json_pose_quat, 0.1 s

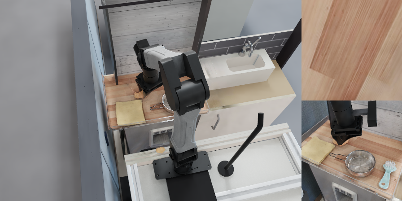R 312 83 25, 16 -8 -98, -91 -39 -12, 24. Camera -252 167 903, 51 -11 -85, -19 -98 1
{"arm": {"position": [0.312, 0.083, 0.025], "rotation": [0.012, -0.828, 0.554, -0.090], "gripper": 0.024}}

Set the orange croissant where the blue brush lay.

{"arm": {"position": [0.314, 0.083, 0.026], "rotation": [0.015, -0.829, 0.552, -0.090], "gripper": 0.000}}
